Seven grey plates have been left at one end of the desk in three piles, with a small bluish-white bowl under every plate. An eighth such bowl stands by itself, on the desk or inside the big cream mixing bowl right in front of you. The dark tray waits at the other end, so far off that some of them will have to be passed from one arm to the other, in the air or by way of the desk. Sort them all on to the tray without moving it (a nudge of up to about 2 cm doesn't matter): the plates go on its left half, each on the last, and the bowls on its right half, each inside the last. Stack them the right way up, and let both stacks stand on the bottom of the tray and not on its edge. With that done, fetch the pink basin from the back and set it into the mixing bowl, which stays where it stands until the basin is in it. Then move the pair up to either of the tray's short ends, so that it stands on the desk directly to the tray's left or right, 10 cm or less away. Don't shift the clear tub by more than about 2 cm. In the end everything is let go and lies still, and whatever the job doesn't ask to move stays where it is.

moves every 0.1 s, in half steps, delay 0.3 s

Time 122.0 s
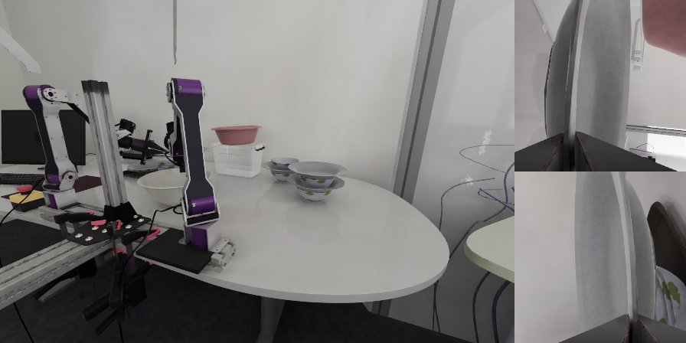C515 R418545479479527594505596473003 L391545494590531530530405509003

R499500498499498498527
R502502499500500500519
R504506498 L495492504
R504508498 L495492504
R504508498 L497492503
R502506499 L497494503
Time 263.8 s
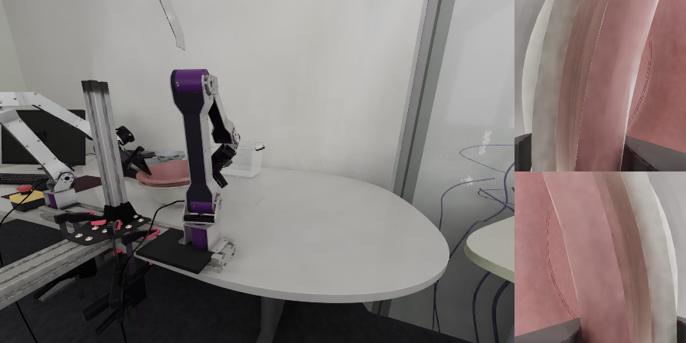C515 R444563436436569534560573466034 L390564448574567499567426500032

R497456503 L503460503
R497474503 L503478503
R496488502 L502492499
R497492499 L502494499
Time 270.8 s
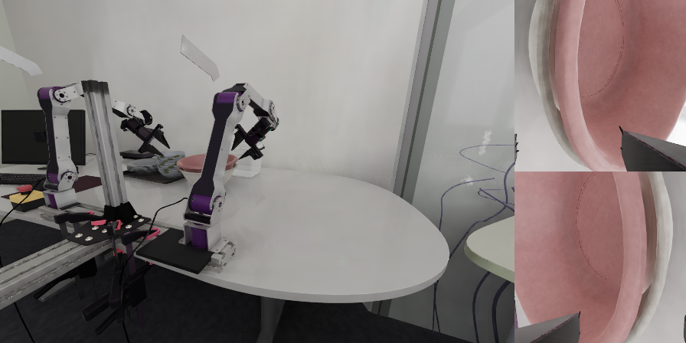C515 R476543468435568534560573468049 L394544488574567500567426500047

hold
hold
hold
hold
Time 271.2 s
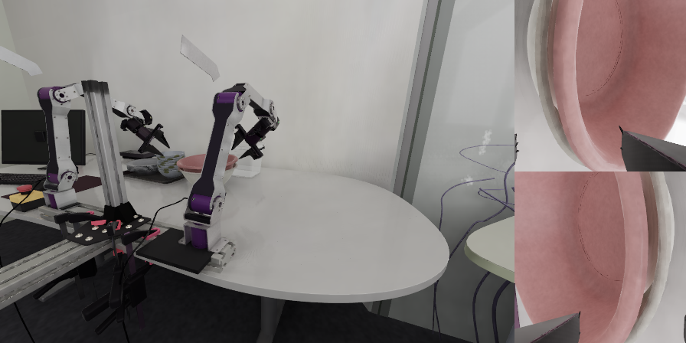C515 R476543467435568534560574468049 L394544487574567499567426500047

hold
hold
hold
hold
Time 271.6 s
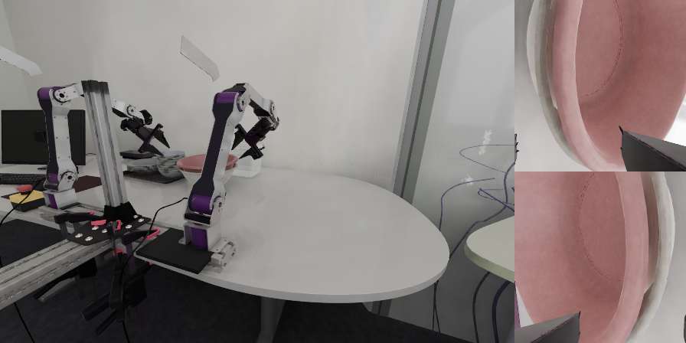C515 R476543467435567534559574468049 L394544488575567499567425500047

hold
hold
hold
hold
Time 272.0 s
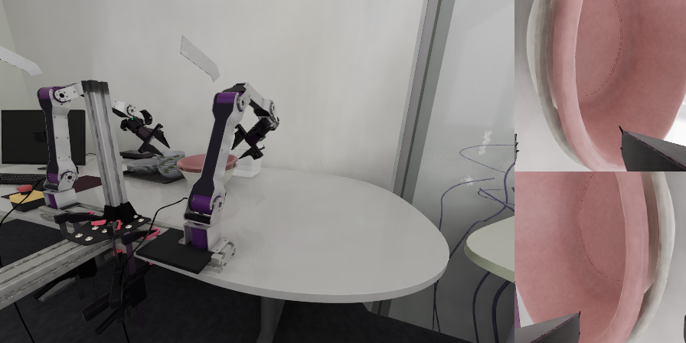C515 R476543467435567534559574468049 L394544488575567499567425500047

hold
hold
hold
hold
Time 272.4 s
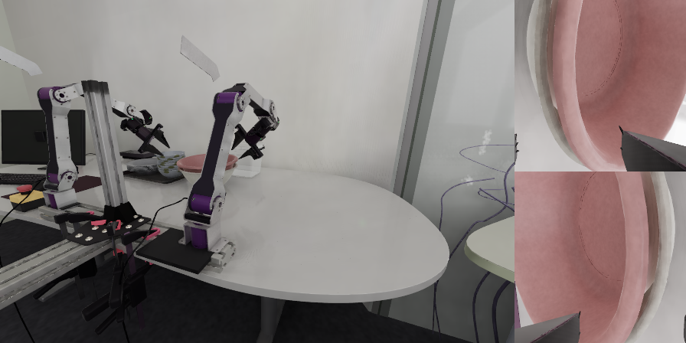C515 R476543467435567534559574468049 L394544488575567499567425500047

done
